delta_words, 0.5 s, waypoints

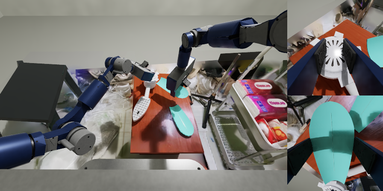R 179 534 480, 10 98 16, -63 19 -76, 73. L 43 531 605, 56 63 54, 71 -2 -71, 29. Base. Camera 640, 0 77 63, 100 -1 0

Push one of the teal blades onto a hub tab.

R left 3 up 9 away 13 tipaway 0 close 3 L left 1 down 4 near 2 tipleft 1 open 1 B500500500
